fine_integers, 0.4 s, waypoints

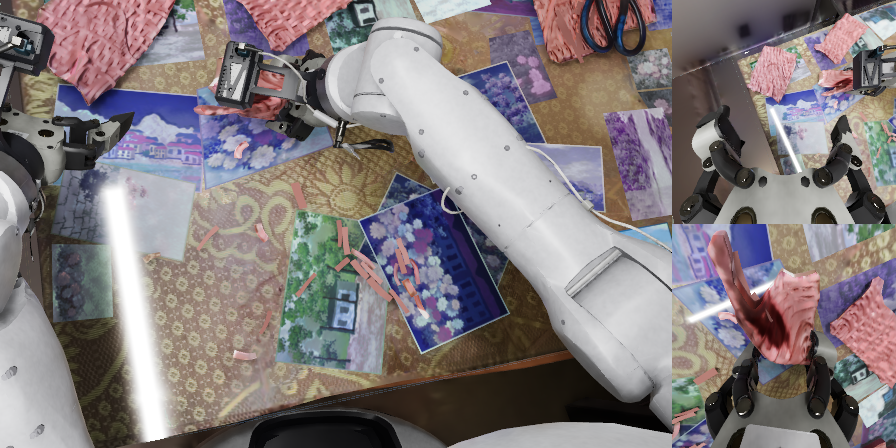R 527 124 23, 27 40 -88, 96 -22 19, 63. L 450 351 188, 76 -20 -61, -25 -97 1, 121. Camera 160 210 864, 23 -17 -96, -5 -98 17
52663,12359,2264,-22366,-18633,-7185,6320,45005,35128,18765,27044,-3327,13202,12060

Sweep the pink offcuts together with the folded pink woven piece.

52899,12584,2357,-22287,-18821,-7284,5738,45005,35128,18765,27044,-3326,13202,12060
